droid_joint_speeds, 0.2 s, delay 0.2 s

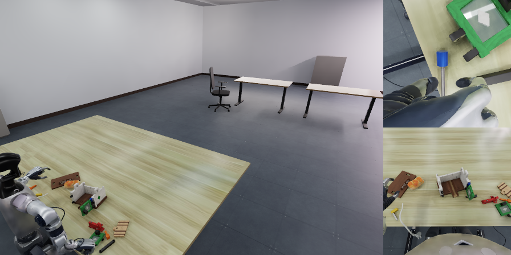R joints -35 -98 122 5 17 -6 -55, 115 -393 39, 4 10 -99, 95 -32 1, 22, tips -4 77 134, -2 113 132, -11 81 87, -26 81 86, -39 85 77. L joints 52 85 2 -41 6 26 62, 240 250 214, 76 -24 -60, 64 16 75, 43, tips 0 70 136, -1 127 135, 12 82 88, 27 82 88, 40 85 79. Camera -206 -1270 1109, 76 50 -41, 55 -84 0

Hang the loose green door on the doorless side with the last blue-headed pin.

[-0.02, 0.00, 0.01, -0.02, 0.00, 0.02, 0.00, 0.78, 0.000, 0.000, 0.000, 0.000, 0.000, 0.000, 0.000, 0.000, 0.000, 0.000, 0.000, 0.000, 0.000, 0.000, 0.000, 0.00, 0.00, 0.00, 0.00, 0.00, 0.00, 0.00, 0.49, 0.000, 0.000, 0.000, 0.000, 0.000, 0.000, 0.000, 0.000, 0.000, 0.000, 0.000, 0.000, 0.000, 0.000, 0.000]
